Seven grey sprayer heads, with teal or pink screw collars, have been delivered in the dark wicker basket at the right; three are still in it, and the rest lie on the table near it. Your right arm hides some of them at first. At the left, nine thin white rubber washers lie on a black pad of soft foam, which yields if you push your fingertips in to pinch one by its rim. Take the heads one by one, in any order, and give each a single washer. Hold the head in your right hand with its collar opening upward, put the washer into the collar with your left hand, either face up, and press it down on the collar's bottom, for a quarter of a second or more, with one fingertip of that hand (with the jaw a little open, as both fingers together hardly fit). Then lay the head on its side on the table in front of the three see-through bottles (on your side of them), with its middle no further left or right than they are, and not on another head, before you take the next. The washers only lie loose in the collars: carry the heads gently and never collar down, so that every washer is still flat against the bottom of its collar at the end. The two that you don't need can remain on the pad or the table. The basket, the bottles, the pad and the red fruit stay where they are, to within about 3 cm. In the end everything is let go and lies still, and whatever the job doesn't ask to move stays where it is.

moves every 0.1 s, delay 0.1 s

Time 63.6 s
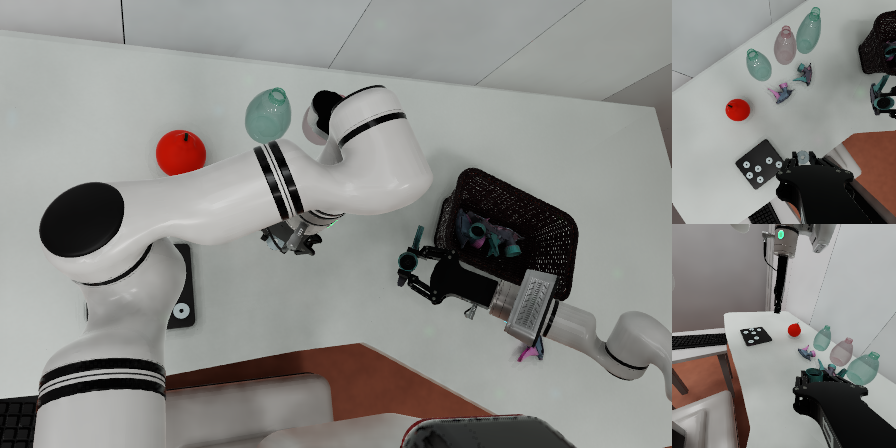C565 R587679292424547544542484589031e673606221 L542666292499600500587500451025e497597270

R424496518502503524490e452572496 L531496512
R431495516501503522490e448562497 L525498510
R438496511501502520490 L520499508
R457496509501501514490 L513500505
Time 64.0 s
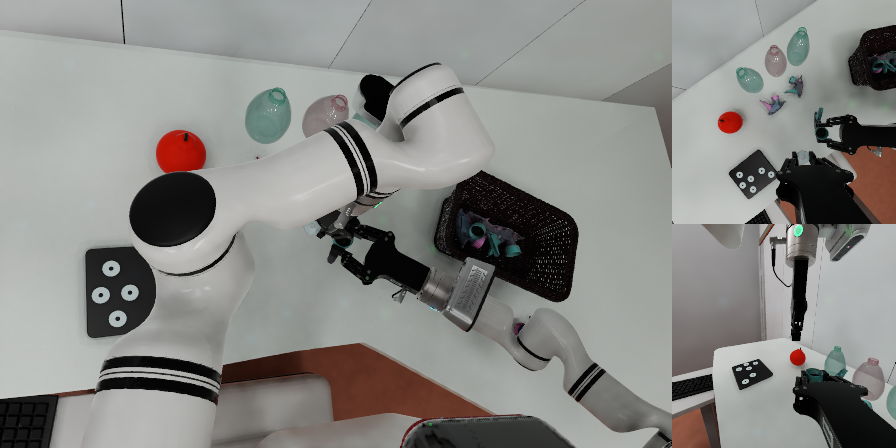C565 R561679299415521549549496587031e657629221 L553665297500600500587500451025e508592271

R471495506501500509490 L509501502
R487497504501500504490 L504501500
R494498501 L502501499
hold
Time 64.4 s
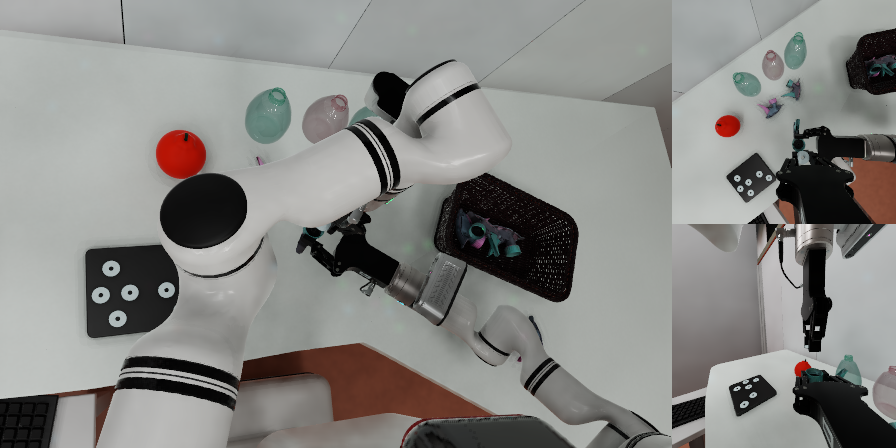C565 R554678300414514549549499587031e649635222 L555665298500600500587500451025e511591271

hold
hold
L501509501
L502517503
L501521503
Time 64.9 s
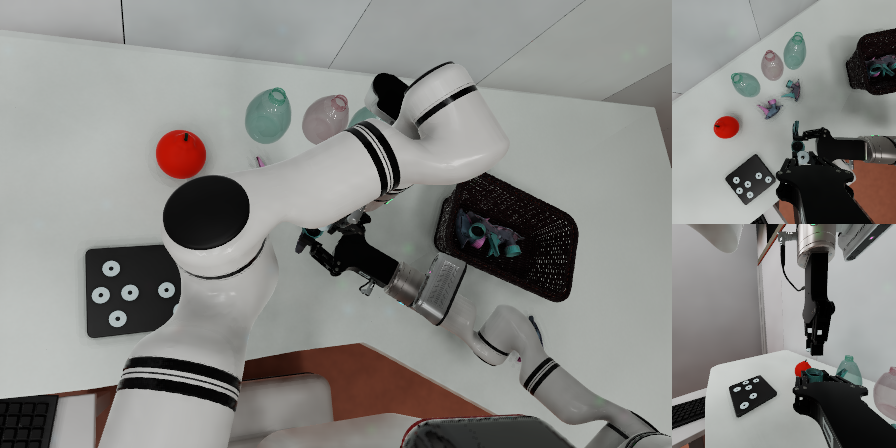C565 R553678300414514549549499587031e649635223 L556668299500600500587500451025e512592270

L500520502500500499500
L500517501
L499514500
L499508499
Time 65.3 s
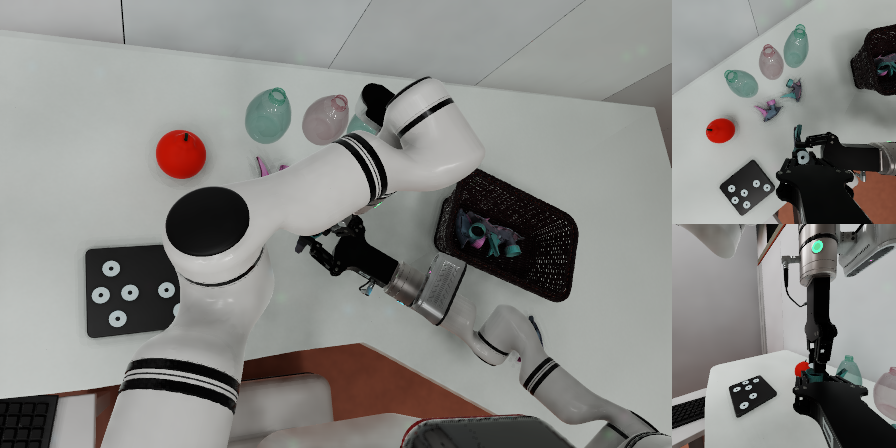C565 R553678300414514549549499587031e649635223 L556674300501600500587499451025e512595270

L499503499
hold
hold
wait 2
L499501499500500501514
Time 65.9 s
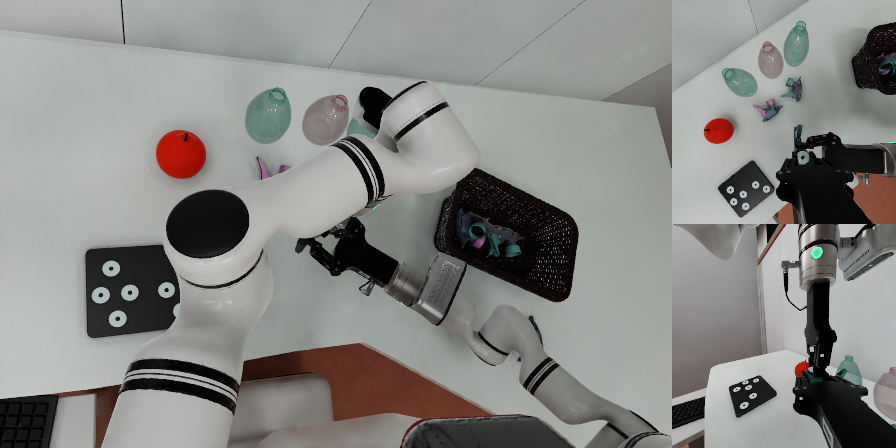C565 R553678300414514549549499587031e649635223 L556675299501600500587499451025e512596269

L499501500500500500508
L500500500
hold
hold
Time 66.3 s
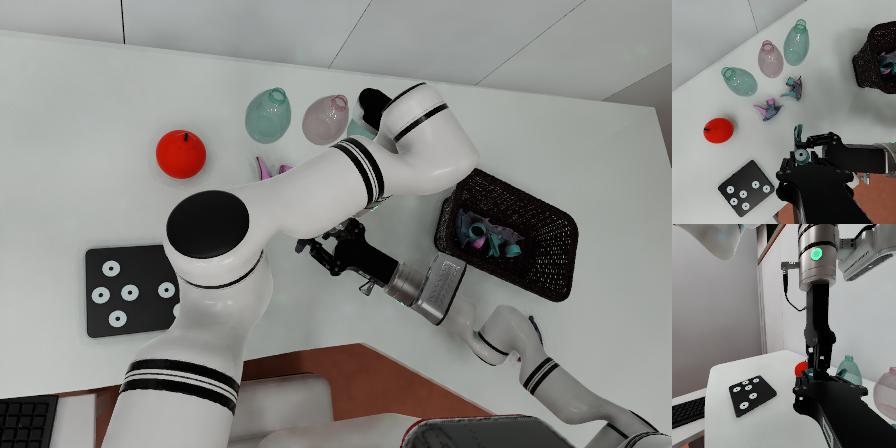C565 R553678300414514549549499587031e649635223 L556676299501600500587499451033e512596269

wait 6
L496499502
L492497503
L488498505
L487499506
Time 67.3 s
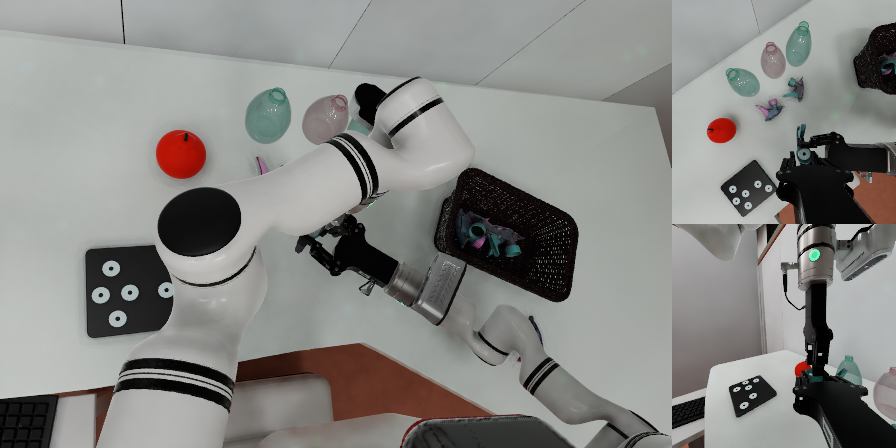C565 R553678300414514549549499587031e649635223 L553675301501600500587499450033e510596270

L491501504
L497502501
L500507499
L500511499
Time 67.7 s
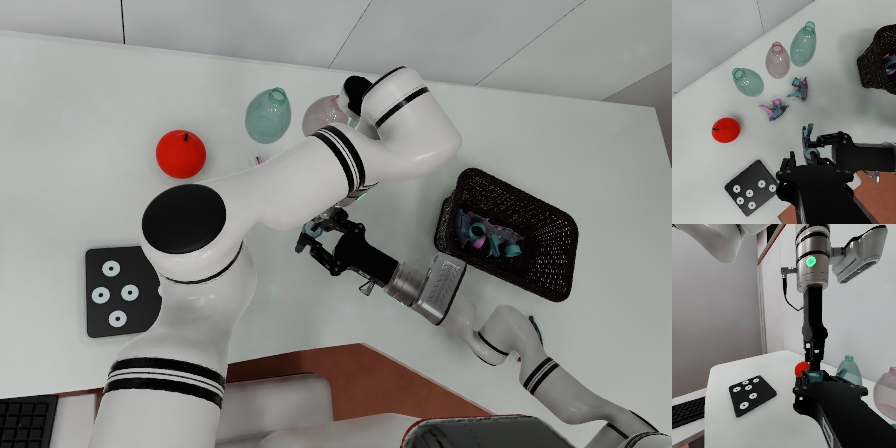C565 R553678300414514549549499587031e649635223 L551675302501600500587499451033e508596270

L499511499
L499509499
L500506499
L499503499e502497501
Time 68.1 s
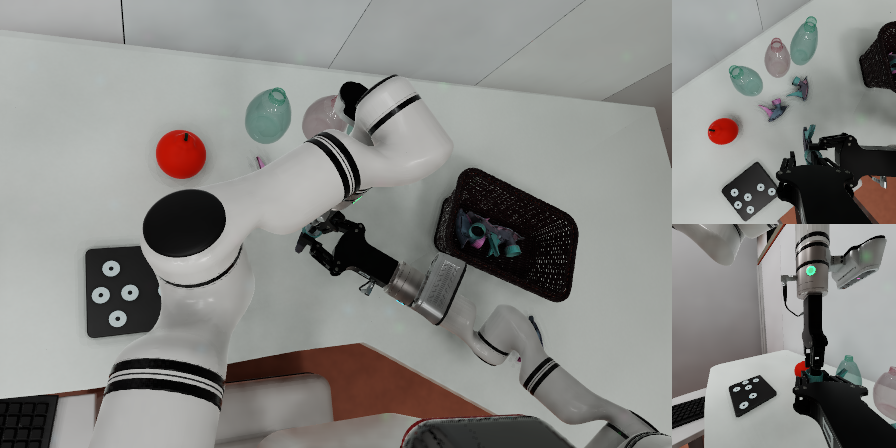C565 R554678301414515549549499587031e649635223 L551678302501600500587499451033e508597270

L499502499
R499498499 L499501499
L499501499
L499501499
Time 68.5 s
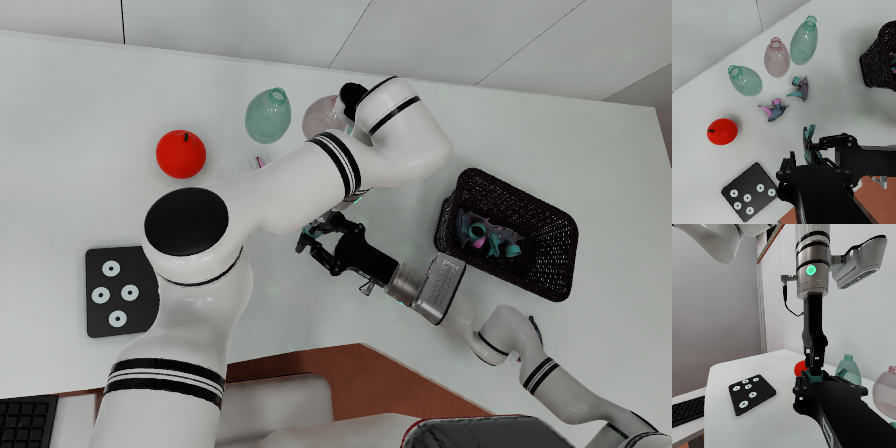C565 R554678300414515549549499587031e649635223 L551678302501600500587499451033e508597270

L499501499
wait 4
L499494499
L499487499
L491479499
R503505501 L485473499
R506507503498500496490 L465480491
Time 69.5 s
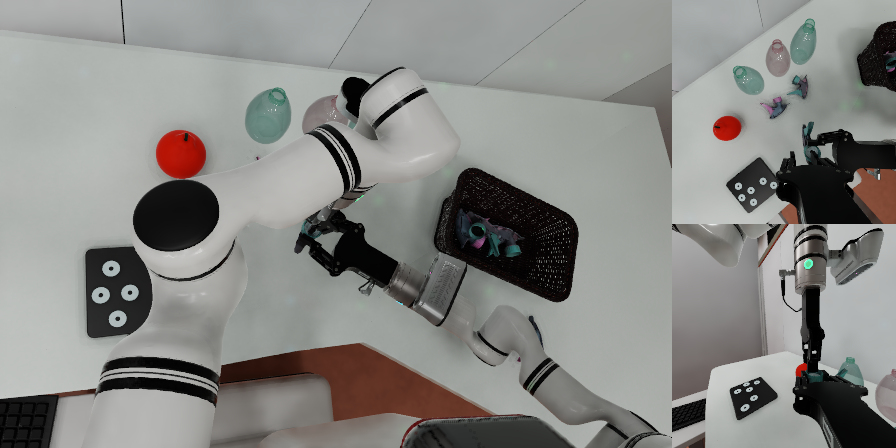C565 R553677300414513549549499587031e650634223 L547671300500600500587500450033e502596270

R508508505497500493490 L451488483
R512509509495500487490 L449512471
R518512513492500481490 L457530464
R524513517492500477490 L461540459499500501500
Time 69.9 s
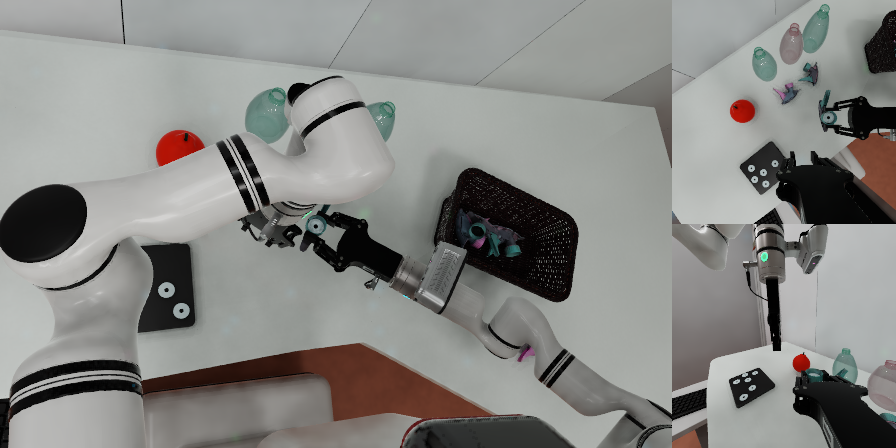C565 R556680303416528547549501587031e655629229 L531672291501600500587500450033e485600267

R527514520492499475490 L464542462
R528512523492499475490 L468547464
R528509527493499475490 L470551468
R526507527493499476490 L477548474e480527462
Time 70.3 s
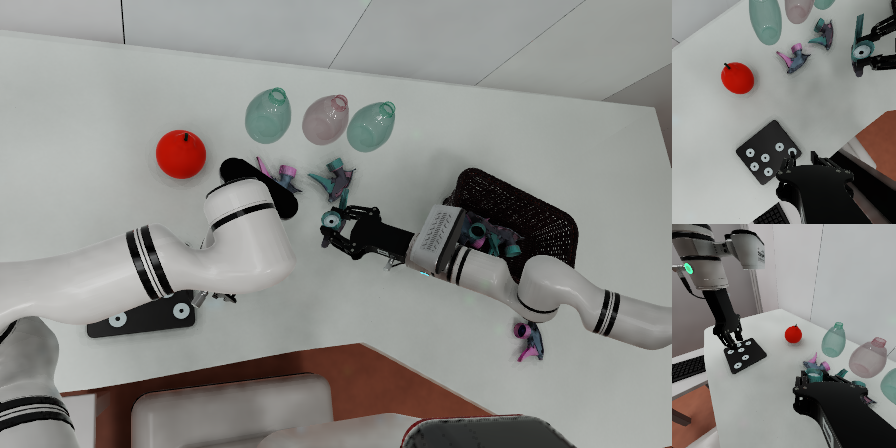C565 R566688307432562539549499587031e660605257 L517691275500600500587500450033e470613254

R523504529494499477490 L482543480e487522467
R520503530494498477490 L492530487
R516502529494496478490 L495519492
R511503525493495478490 L500508498
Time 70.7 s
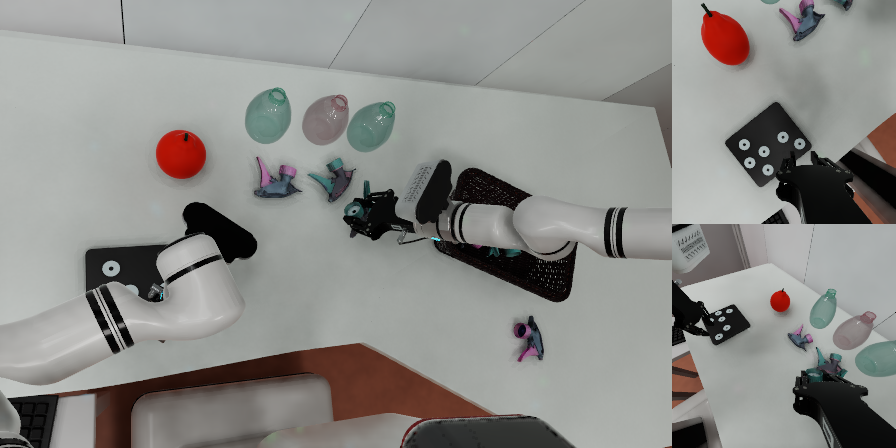C565 R579695315458587527549496587031e637577280 L510707268499600499587500450033e465621243

R513507520491496478490 L500502499
R511512518491496479490 L501500501
R513519514490496480490
R507529505493497487490
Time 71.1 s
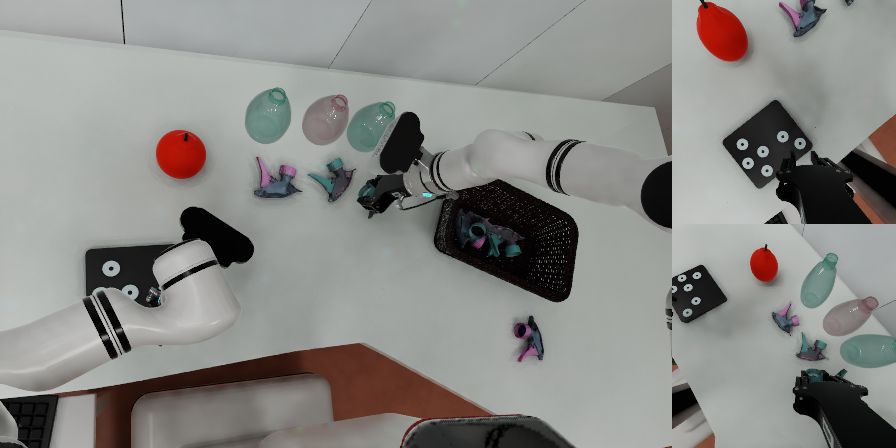C565 R588700326491599512544493590031e608576283 L509708267500600499587500451033e464621242

R503538499496498493490
R505535494497499496490e505543497
R502526496e510532497
R507517500
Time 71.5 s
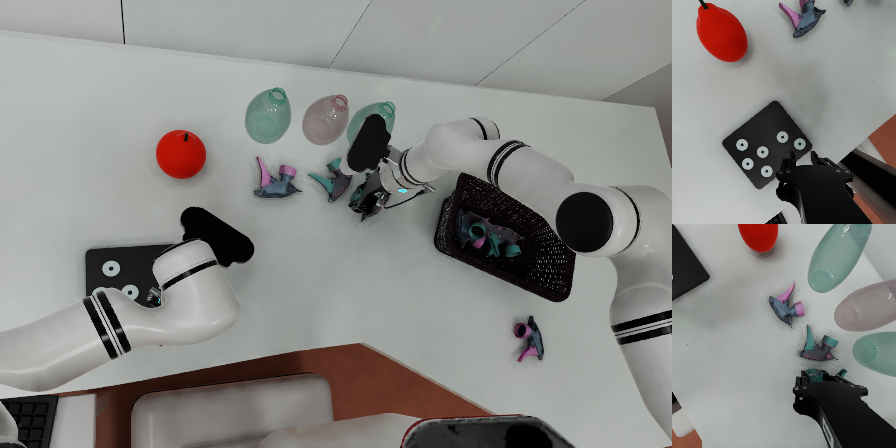C565 R588712326496600509542494591031e603591282 L510708267500600500587500451033e464621242

R503513500
R500507499
R501502499
hold
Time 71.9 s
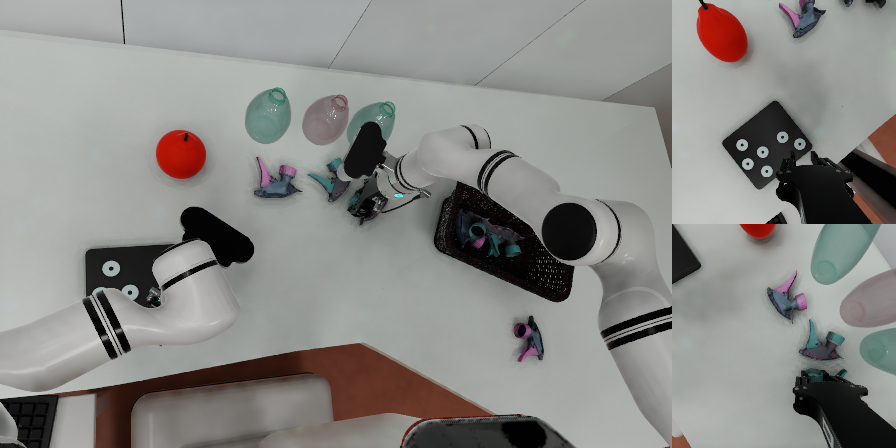C565 R588715325497600508542494591031e604596281 L510708268500600500587500451033e464621242

hold
R501500502
R501500502
hold
hold
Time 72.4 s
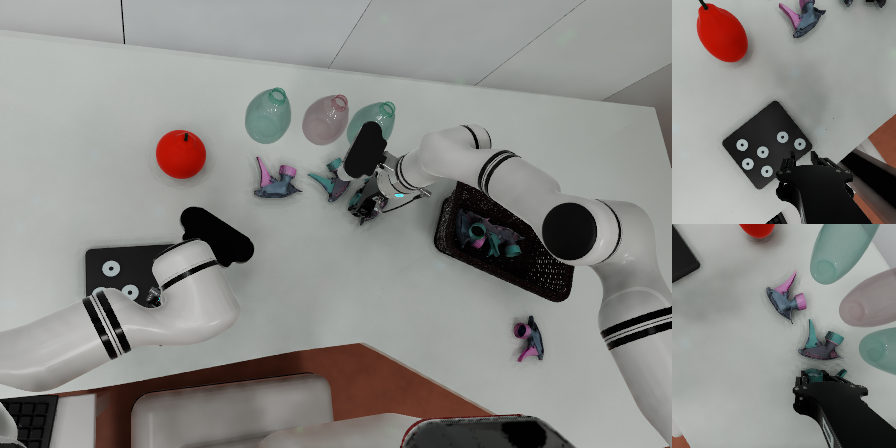C565 R589715326497600509542493591031e604596281 L510708268500600500587500451033e464621242

hold
R500500500500500500514
R500500500500500500510
R500500500500500500508
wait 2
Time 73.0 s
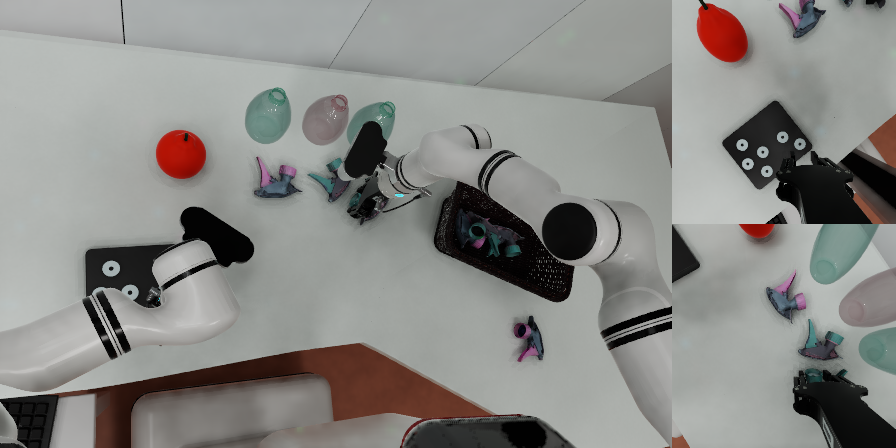C565 R589715326497600509542493591040e604594282 L510708268500600500587500451033e464621242

hold
R500492499
R500484499
R505466502500498500500
R509452502500496500500
R520440505501491499500
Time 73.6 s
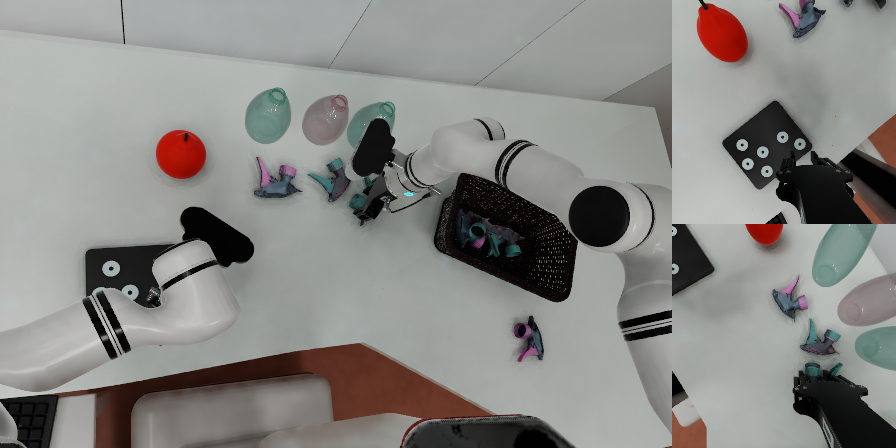C565 R591704323497600506539496592040e608582283 L510708268500600500587500451033e464621242

R529434505501485499500e535442498
R548447502500477499500e550458494
R566462500499470497500
R576481494497468497500
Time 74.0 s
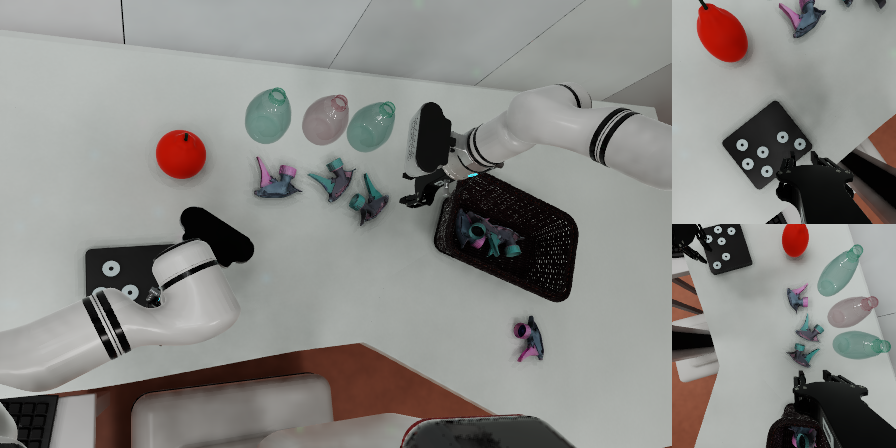C565 R608683323498600504502496600040e623566282 L510708268500600500587500451033e464621242

R574490494497466498500
R579499492497468498500
R576503492497467499500
R567515492496473499500
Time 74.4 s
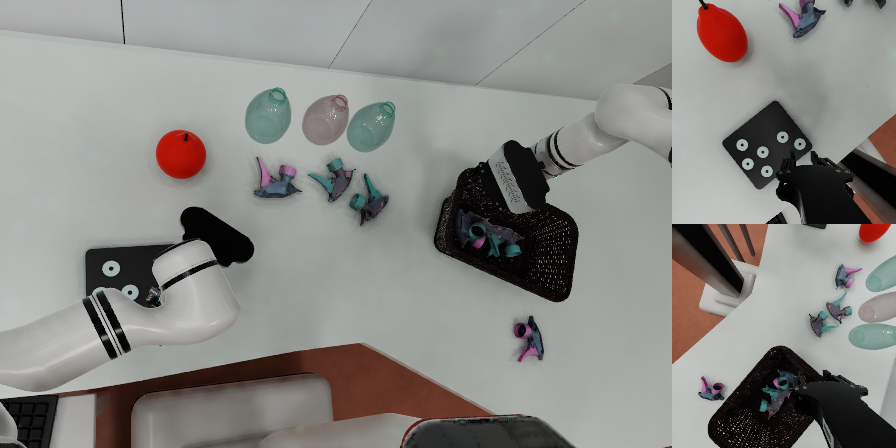C565 R634681321498600500453499588040e639567278 L510708268500600500587500451033e464621242

R555525492496478499500
R531526491497486500500
R516521492498495500500
R503511498
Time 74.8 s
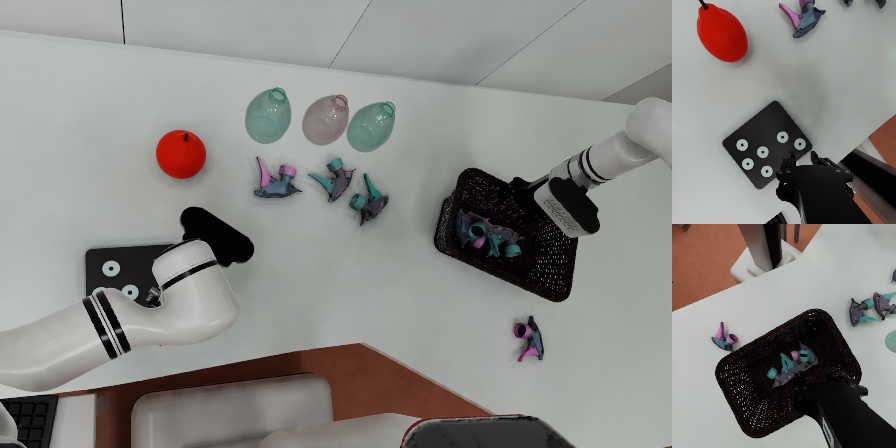C565 R654690319500600496429503570040e646579277 L510708268500600500587500451033e464621242

R500504499
hold
hold
hold
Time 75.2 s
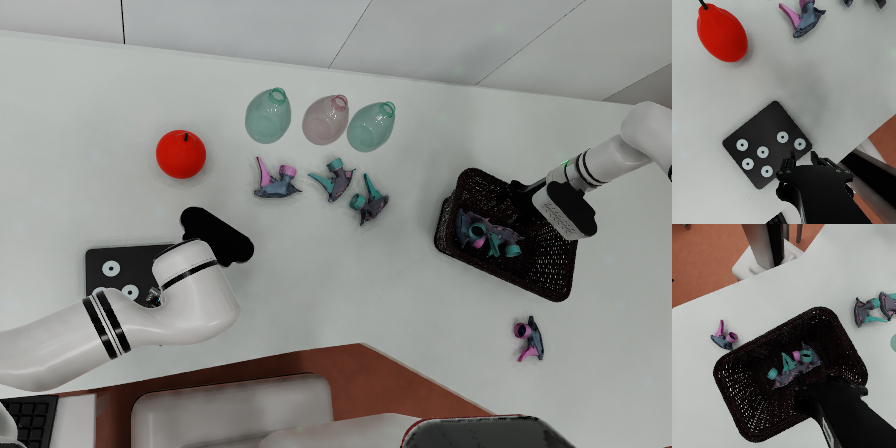C565 R654691319500600495429503570040e646581277 L510708268500600500587500451033e464622242

R497504497 L501503502
R494509494500499499500 L502506503
R493516490499499497500 L504512505
R490520490499498497500 L506515506
R491520492 L505514504
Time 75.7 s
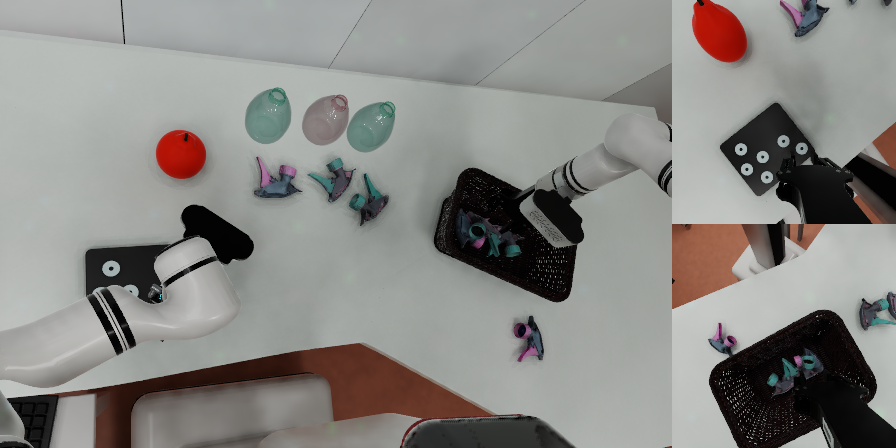C565 R651697315503600495428506570040e645581277 L510713270500600500587500451033e466623242

R495518495 L504512502
R501517497 L502510500
R502517498 L501509499
R501515499 L501506499
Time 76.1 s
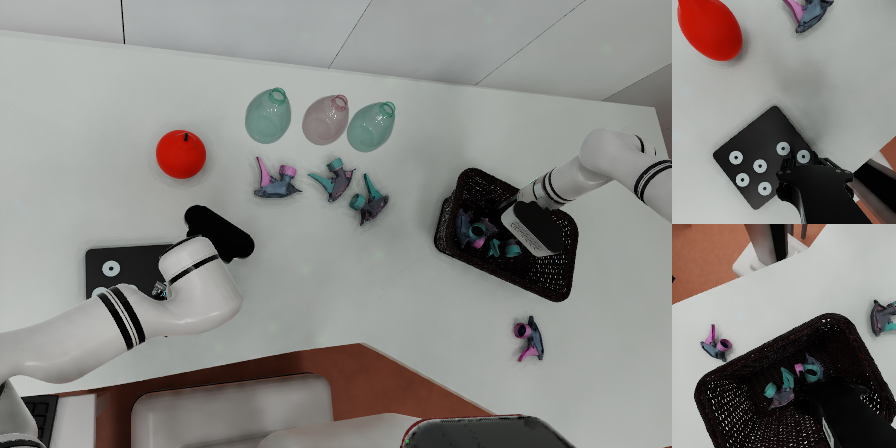C565 R650703314503600494428506569040e644585278 L511716271500600500587500451033e468624242

R499513499 L501502499
R499507500500500500460 L501501499500500500489
R499503500500500500460 L501501499500500500489
R500500501500500500469 L501501498500500500493
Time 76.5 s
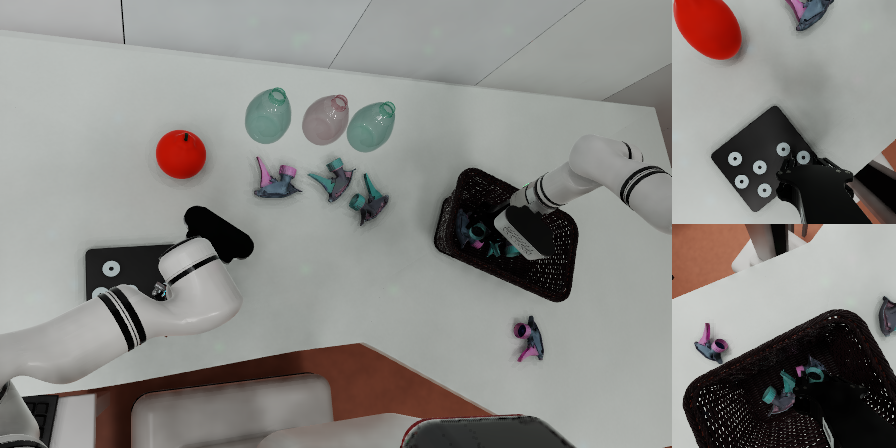C565 R650707313503600494428506569031e643589278 L511717271500600500587500451025e468624242

R500500501500500500469 L501501498
R500500500500500500469 L501500498
hold
R500493500 L501494499499500500507
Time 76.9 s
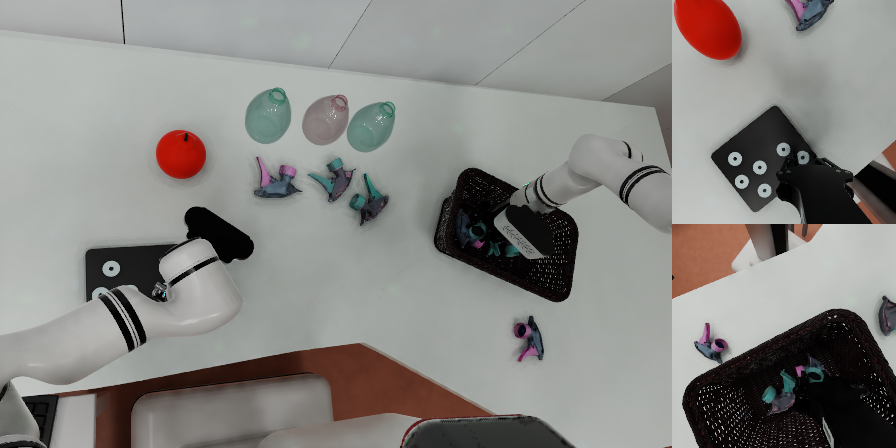C565 R650707314503600494428506569031e643589278 L511717271500600500587500451025e468624242

R500485501 L501488499
R501475503 L499477502
R502469503 L497470503
R502460503 L498473504
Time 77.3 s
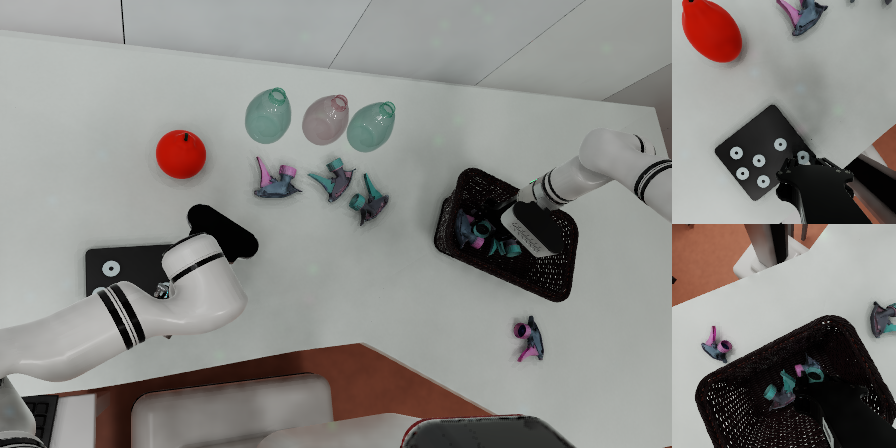C565 R649700313503600494428506569031e644583278 L512711269500600499587499451025e467622243

R503452502 L498478503
R503461503 L498488503
R504474504 L498496504
R502488500 L498499503
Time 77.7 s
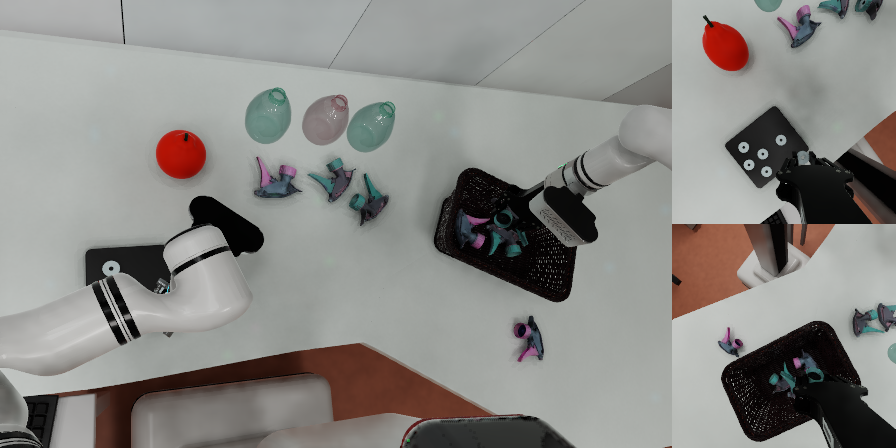C565 R649685314503600494428506569031e646570276 L512704270500600499587499450025e466620245

R502495500 L498499503
L498499503
L498499503
L498499502
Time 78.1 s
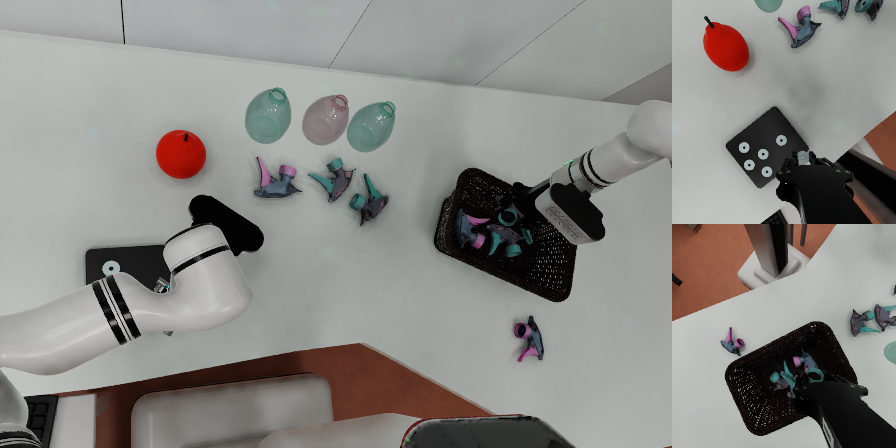C565 R649683314503600494428506569031e646569276 L512704270500600499587500451025e466620245

hold
hold
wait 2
R493498499501504501490 L502497501
R486496498503509501490 L504494502501501500500
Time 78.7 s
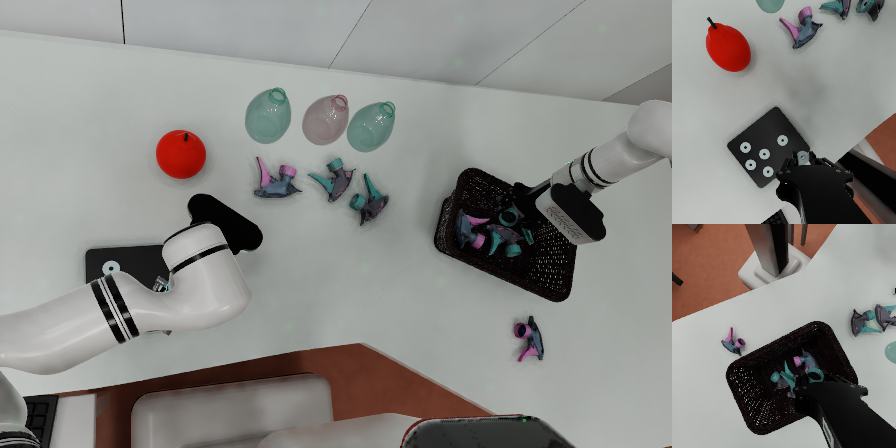C565 R649683314503600494429506570031e646567275 L511703270500600499587500451025e466619246

R469492498506517505490 L509487505500503500500
R455488497508524508490 L513482507500504500500
R442488496510529513490 L520475511500505499500
R434490496512531517490 L524469512500506499500
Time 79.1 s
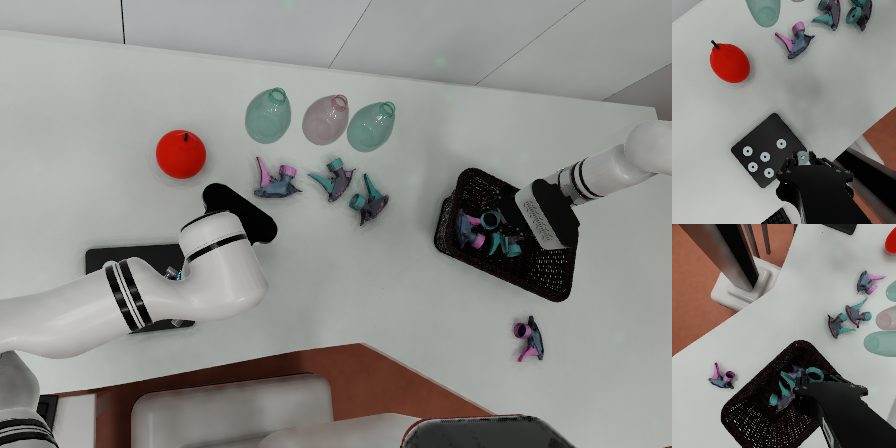C565 R634680311494600502454495589031e647559272 L515697273499600500585501447025e469617250

R433494494511530519490 L528467517500507500500
R433496495510528521490 L531467518500507500500
R434499494509527523490 L535468519500507500500
R435503493508525525490 L536471519500506500500
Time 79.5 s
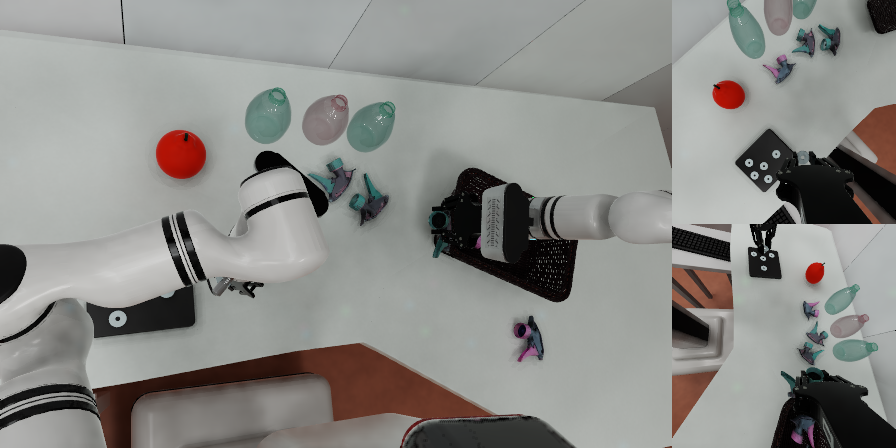C565 R606678308471592525502475597031e647555270 L526684281499600500580501440025e479610261

R437507490505523527490 L538475521500505499500
R439511488503522528490e504564517 L539478522500505500500
R441514486502520528490e501581511 L539484522500504500500
R435513484502516530490 L539489520500503499500
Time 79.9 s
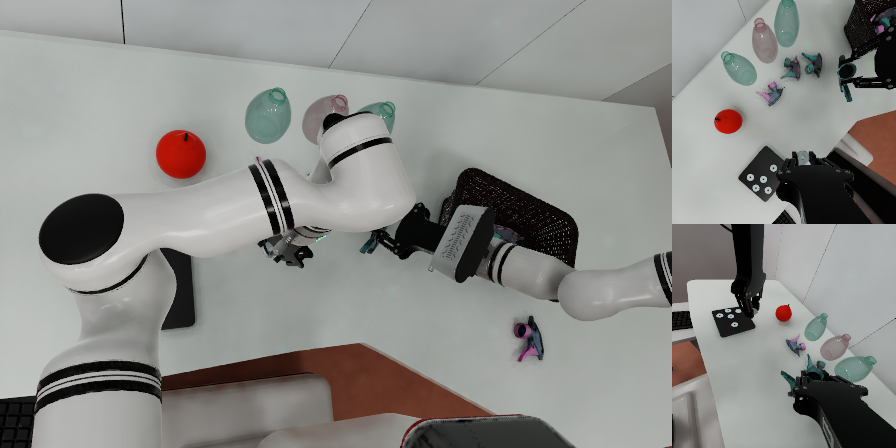C565 R575680305447569549548478585031e648578274 L543673291499600500575501434025e496600269

R446515485500514528490 L532494516
R454515487500512524490 L527498513
R467510491500508517490 L518500508
R478506492500504511490 L512500504
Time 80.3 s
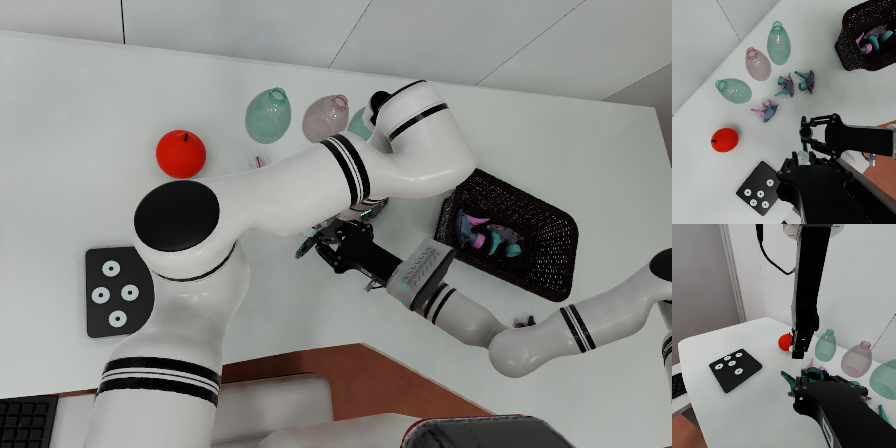C565 R556684301435548559566497575031e647607270 L553671298500600501574501433025e508595270

R491502499501502505490e493513496 L505501501
R497500500e495502501 L503501499
R499499502 L501501498
L501501498
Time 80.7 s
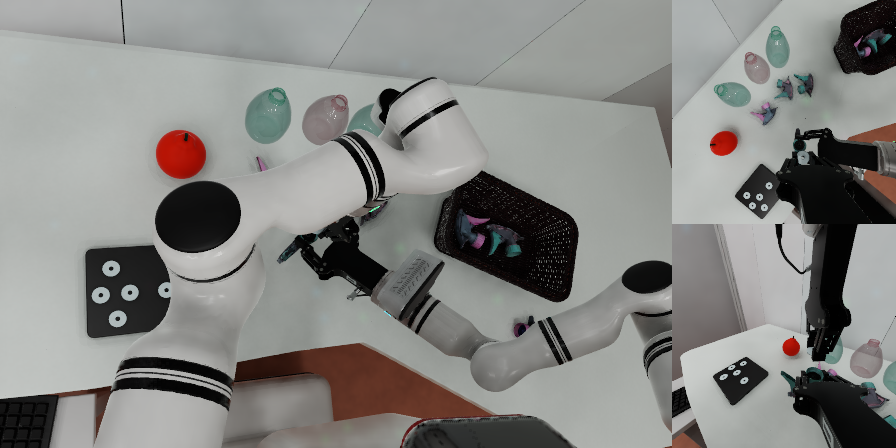C565 R554685300434545560567500574031e645612268 L554671298500600501574501433025e510594270

hold
R501500502
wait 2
L501508501
L502516502499501500500
L501520503
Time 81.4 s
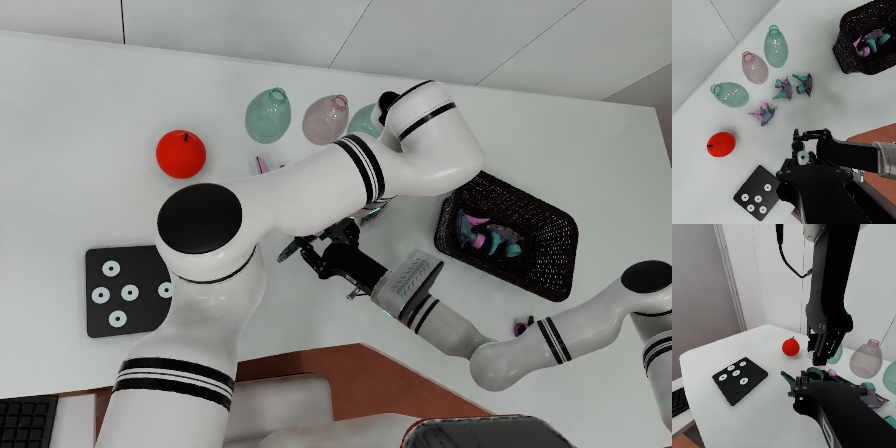C565 R554685301434545560568500574031e645612268 L555675298500600499574499432025e511595270

L502519503
L501515501
L500512500
L499507501
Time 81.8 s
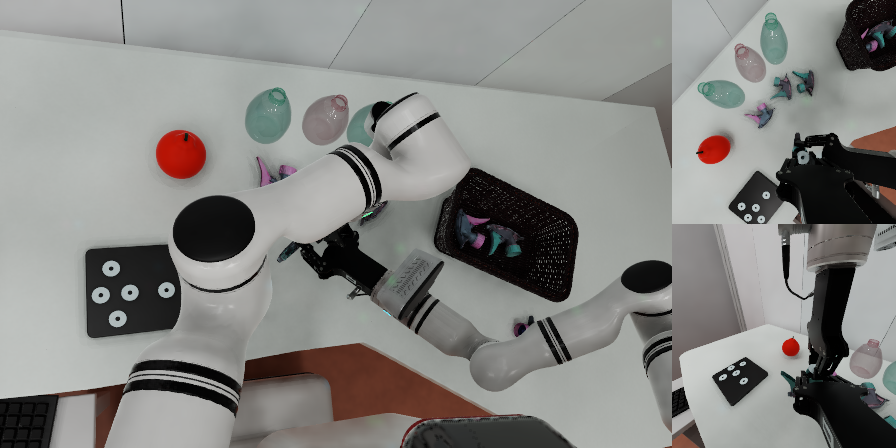C565 R554685301434545560568500574031e645612268 L556681299500600499574499432025e513597269

L499503501
L498501501
hold
hold
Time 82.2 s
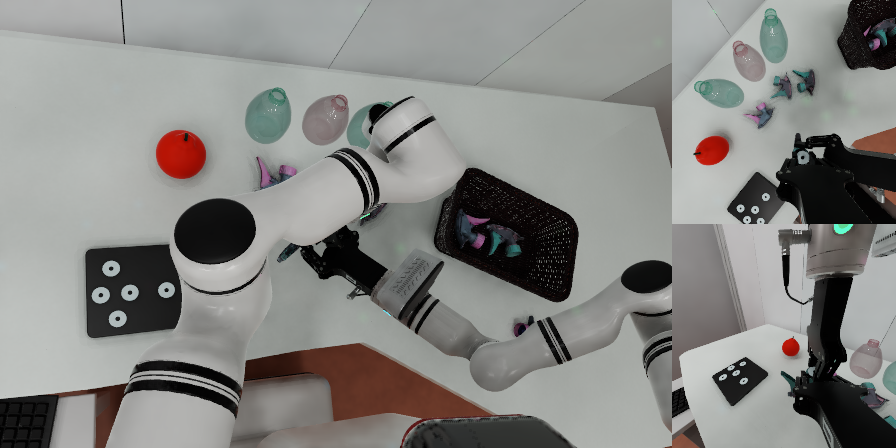C565 R554685301434545560568500574031e645612268 L556682299500600499574499432025e513598269

L499500502
hold
hold
hold
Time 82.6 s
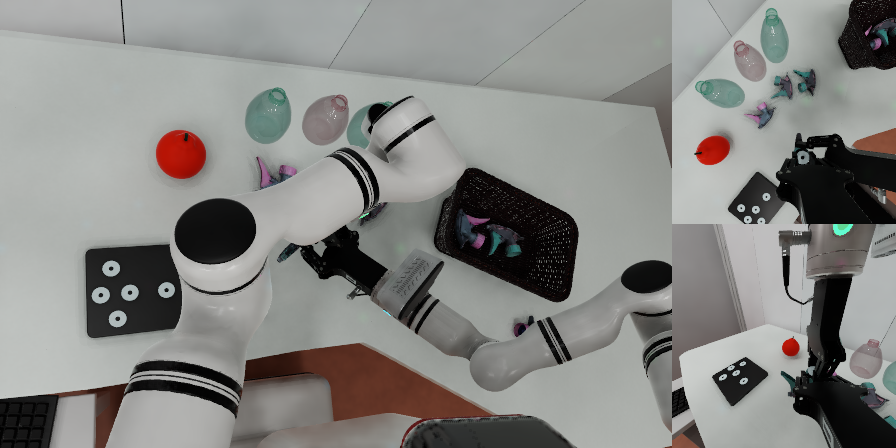C565 R554685301434545560568500574031e645612268 L556682299500600499574499432025e513598269

hold
L500500500500500500514
L500500500500500500508
hold
hold
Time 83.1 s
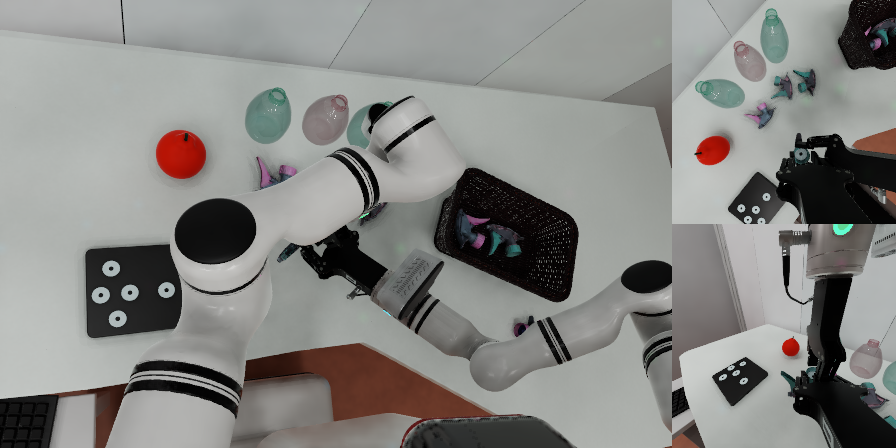C565 R554685301434545560568500574031e645612268 L556682299500600499574500432034e513598269

hold
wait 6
L497498503
L494497505
L491497508
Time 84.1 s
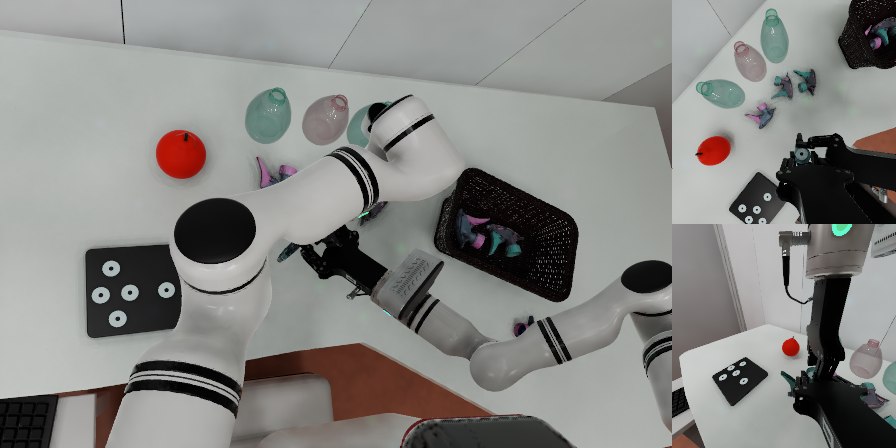C565 R554685301434545560568500574031e645612268 L554681300500600500573500432033e513598269

L489499509
L493500506
L498501502
L501506500
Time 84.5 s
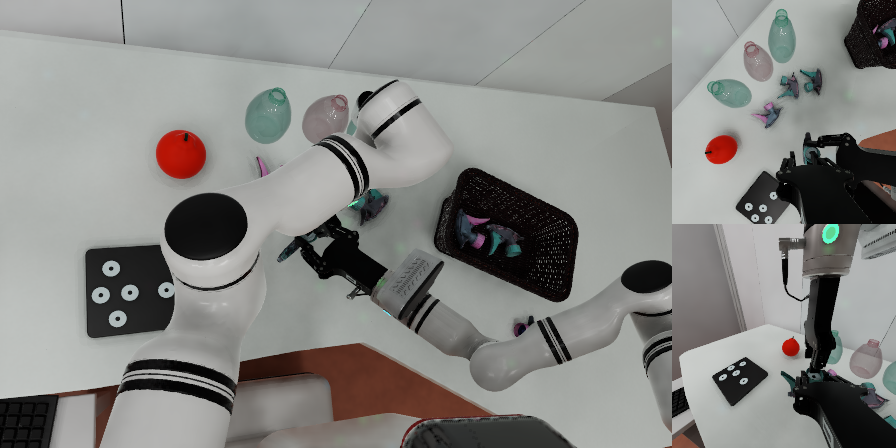C565 R554685301434545560568500574031e645612268 L552681303500600500573500432033e512597269

L501510499
L500510498
L500508499
L500504499
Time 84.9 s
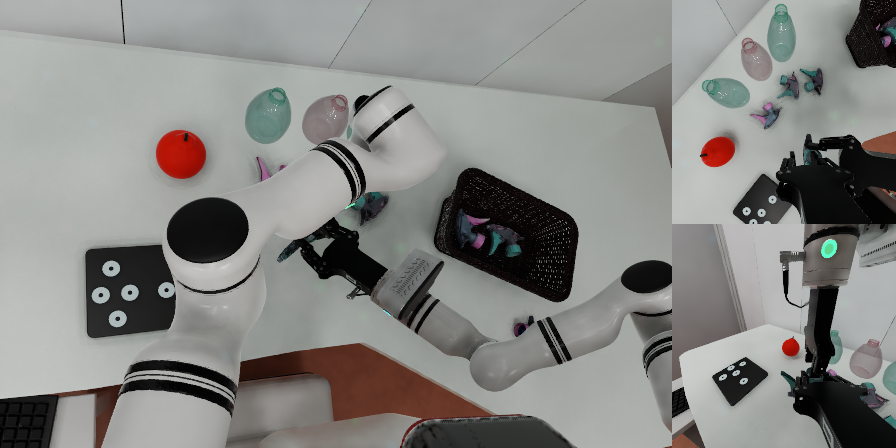C565 R554685301434545560568500574031e645612268 L552685303500600500573500432033e512598269

Le499496501
Le499496502
hold
hold
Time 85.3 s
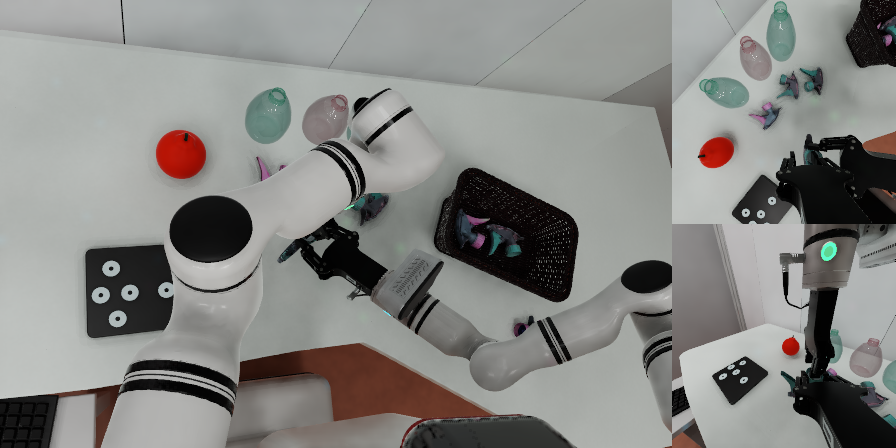C565 R554685300434546560568500574031e645612268 L552685302500600499573500432033e512597269

hold
L499494500
L499487500
L492479499
R501503497 L486474498
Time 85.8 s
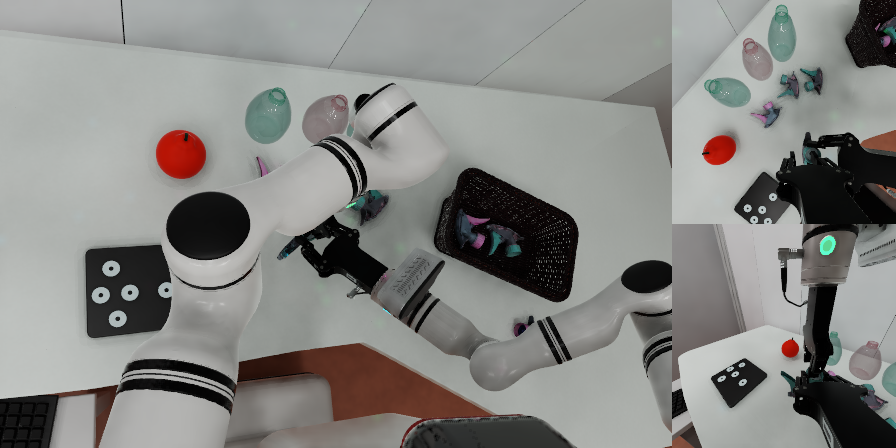C565 R554684301434544561568499574031e645612268 L551681302500600499573500432033e509597269

R503504498498499497490 L465479492500498500500
R506504498497499494490 L451484486500497500500
R512504500496498488490 L442505477499493500500
R516505501494497483490 L445521470499490500500
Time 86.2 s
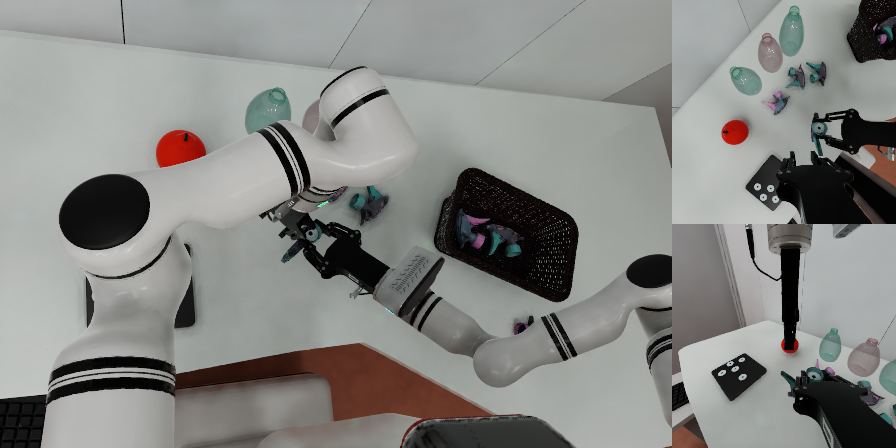C565 R556686301437551559567497575031e644608270 L537674298500600500576500434033e493597269

R520505503492495480490 L447532466499490501500
R522505503491494478490 L451535467500490501500
R523504505491494478490 L456543469499491500500
R521503504491493478490 L460548472499493500500
